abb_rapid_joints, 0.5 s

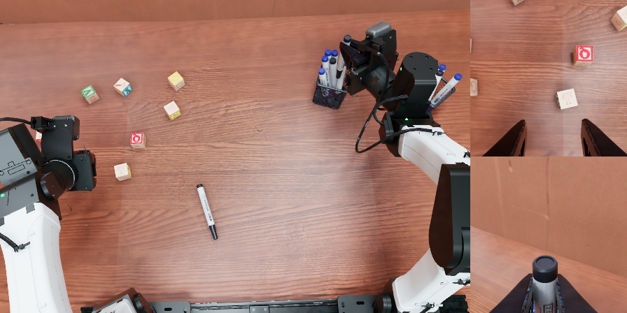R joints -2 106 57 37 -29 -6, 517 -194 205, 88 43 -19, 44 -90 1, 14. L joints 25 70 55 -43 14 21, 296 345 185, 56 -1 -83, 0 -100 1, 35. Camera 29 32 896, 35 2 -94, -3 -100 -3
T_ROB_R: MoveAbsJ [-1.6,105.6,56.6,36.5,-28.5,-6.3], vmax, fine, tool0;
T_ROB_R: g_MoveTo 13.8;
T_ROB_L: MoveAbsJ [25.3,70.3,54.7,-42.7,14.1,21.4], vmax, fine, tool0;
T_ROB_L: g_MoveTo 35.5;

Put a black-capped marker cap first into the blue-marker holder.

T_ROB_R: MoveAbsJ [-2.0,117.7,49.6,52.4,-29.0,-7.1], vmax, fine, tool0;
T_ROB_R: g_MoveTo 8.3;
T_ROB_L: g_MoveTo 35.7;
